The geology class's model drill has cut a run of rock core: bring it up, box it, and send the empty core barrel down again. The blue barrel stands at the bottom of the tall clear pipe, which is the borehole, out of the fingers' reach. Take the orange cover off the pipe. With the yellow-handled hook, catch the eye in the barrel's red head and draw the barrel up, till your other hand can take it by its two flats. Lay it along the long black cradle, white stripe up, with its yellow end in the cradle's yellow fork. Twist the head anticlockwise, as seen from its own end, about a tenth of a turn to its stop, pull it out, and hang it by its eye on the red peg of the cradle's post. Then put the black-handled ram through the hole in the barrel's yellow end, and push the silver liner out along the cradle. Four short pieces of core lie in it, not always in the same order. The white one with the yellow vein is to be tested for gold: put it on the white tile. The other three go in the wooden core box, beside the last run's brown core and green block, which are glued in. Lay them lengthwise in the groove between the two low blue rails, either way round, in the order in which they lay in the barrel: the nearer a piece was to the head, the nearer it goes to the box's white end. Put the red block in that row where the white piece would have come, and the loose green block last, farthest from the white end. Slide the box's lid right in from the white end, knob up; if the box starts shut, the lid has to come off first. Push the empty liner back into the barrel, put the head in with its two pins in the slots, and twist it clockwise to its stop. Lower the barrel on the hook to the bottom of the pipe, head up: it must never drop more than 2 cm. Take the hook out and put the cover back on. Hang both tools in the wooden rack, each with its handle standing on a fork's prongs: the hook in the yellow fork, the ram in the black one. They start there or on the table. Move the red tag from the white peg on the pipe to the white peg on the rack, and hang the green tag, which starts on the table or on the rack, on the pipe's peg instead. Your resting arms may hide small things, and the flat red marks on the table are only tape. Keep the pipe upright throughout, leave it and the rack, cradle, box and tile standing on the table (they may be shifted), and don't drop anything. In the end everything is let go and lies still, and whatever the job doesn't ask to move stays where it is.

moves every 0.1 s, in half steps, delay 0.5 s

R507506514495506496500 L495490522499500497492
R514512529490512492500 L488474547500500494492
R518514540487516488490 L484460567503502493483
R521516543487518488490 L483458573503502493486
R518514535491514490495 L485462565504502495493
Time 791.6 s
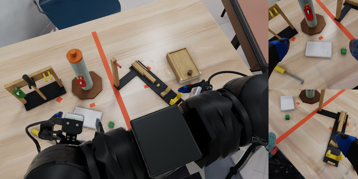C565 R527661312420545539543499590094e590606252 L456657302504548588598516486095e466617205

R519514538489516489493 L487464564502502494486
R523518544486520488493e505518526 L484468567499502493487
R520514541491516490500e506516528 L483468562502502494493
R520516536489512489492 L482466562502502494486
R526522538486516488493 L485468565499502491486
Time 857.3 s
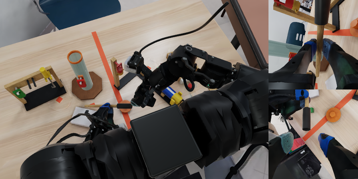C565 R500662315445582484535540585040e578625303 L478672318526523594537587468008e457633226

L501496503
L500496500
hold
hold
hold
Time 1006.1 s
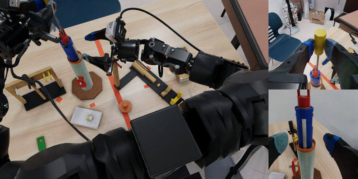C565 R463639347400501509509501600056e559628314 L450597349543518588590497456016e430620256

L500584500494500498490
L503582499
L503580499
L503554499
L503548499
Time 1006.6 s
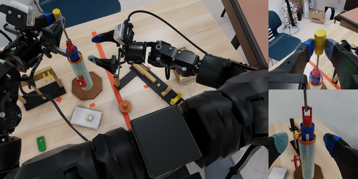C565 R467640347400501510510502600056e563628313 L451610349543517588590499456016e433624251

L504544500
L505544498
L503540497e492494493
L503534499e490490494
L499534497
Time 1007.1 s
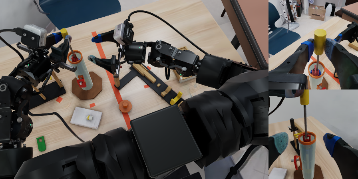C565 R467640347400500510510502600056e563628313 L450625349543518588590498456016e437628248

L501528498
L503522499
L503526497
L503522497e491490496
L503524497e488488497
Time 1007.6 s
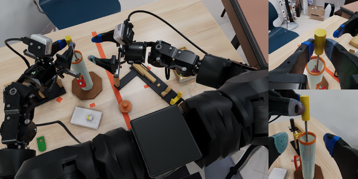C565 R467640347400500510510502600056e563628313 L451633349544518588590497456016e438629247

L501526496
L499522497
L501520496495498502490
L501518496495500502490
L502518494495500502490
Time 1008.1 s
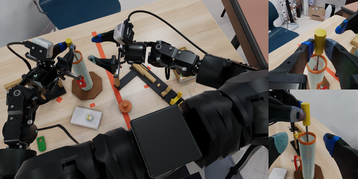C565 R467640347400500510510502600056e563628313 L451636349544516588590497456016e438628247

L502518494495500502490
L504518495493502501490
L501514496
L501508498
L500506500
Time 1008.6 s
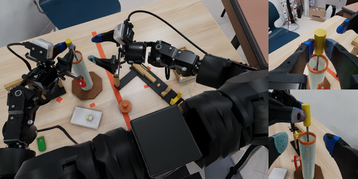C565 R467640347400500510510502600056e563628313 L450636349543515589590498457016e437628247

L500504500
hold
hold
hold
L505498498
